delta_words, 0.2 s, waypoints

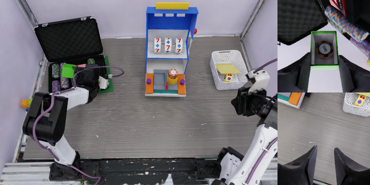R 346 720 370, -23 57 79, 96 0 28, 30. L -321 844 586, -45 50 74, -21 75 -63, 48. Camera 970, -2 87 49, 100 2 0

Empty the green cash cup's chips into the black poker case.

R right 0 tipaway 0 open 1 L right 6 down 3 away 5 tipnear 11 cw 7 tipleft 11 close 6
